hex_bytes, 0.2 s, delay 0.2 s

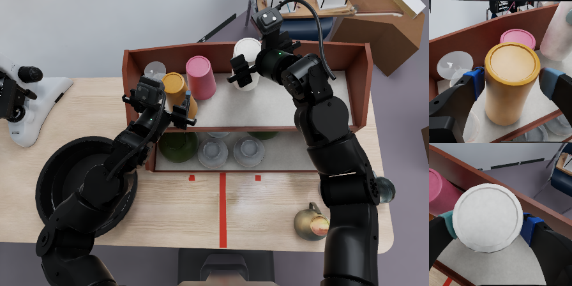R 48 508 353, -35 71 61, 87 0 49, 65. L -120 518 282, 33 39 86, 93 0 -36, 57. Camera 850, -5 96 28, 100 6 0

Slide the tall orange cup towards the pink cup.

800800800800800800BD58077FB7FC8008008001CB
